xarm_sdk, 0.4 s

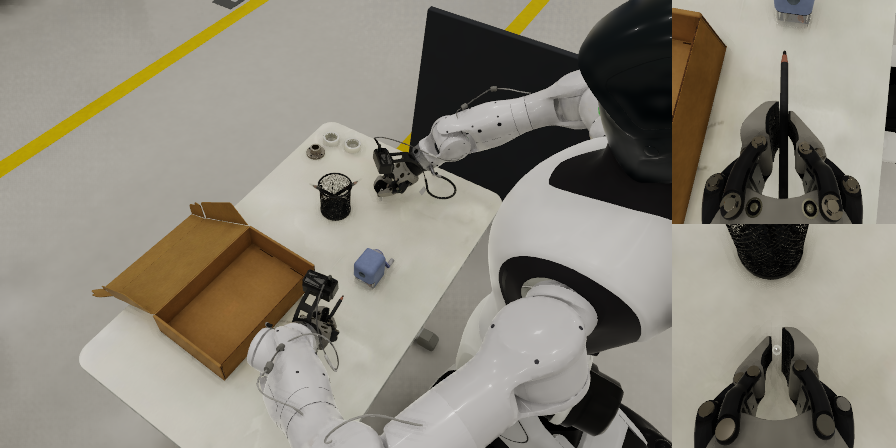R 500 -255 31, 51 51 -69, 71 -71 0, 10. L 386 177 84, 9 -75 -66, -99 -12 1, 8. Camera 47 666 1126, 35 -54 -77, -84 -54 0
right.set_servo_cartesian([500.1, -255.4, 31.4, -179.6, -46.4, 44.6])
right.set_gripper_position(64)
left.set_servo_cartesian([386.4, 176.8, 83.7, 179.6, -48.7, -82.8])
left.set_gripper_position(53)

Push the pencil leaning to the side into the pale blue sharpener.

right.set_servo_cartesian([500.0, -258.8, 27.9, -179.9, -45.8, 44.5])
right.set_gripper_position(218)
left.set_servo_cartesian([386.3, 176.8, 83.6, 179.6, -48.7, -82.8])
left.set_gripper_position(0)
